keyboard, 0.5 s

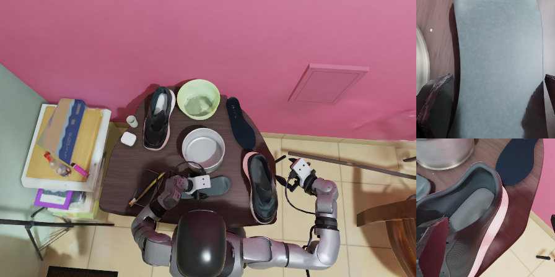R 272 963 219, -58 60 55, 70 1 72, 79. L -14 1116 176, 63 77 7, 13 -1 -99, 72. Camera 1140, 0 94 33, 100 0 0

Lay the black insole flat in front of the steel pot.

R> x1 L> d13 f8 w8 x25
